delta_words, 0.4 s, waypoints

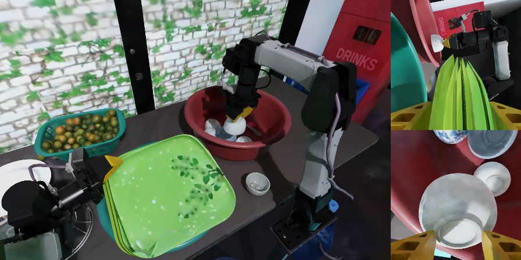R 151 452 571, -6 100 -1, 80 6 59, 39. L -188 413 319, 75 -5 66, 7 -99 -16, 47. Camera 651, 0 67 74, 100 0 0

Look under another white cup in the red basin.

R left 18 down 40 away 11 tipnear 1 cw 33 tipright 2 close 39 L right 0 close 45
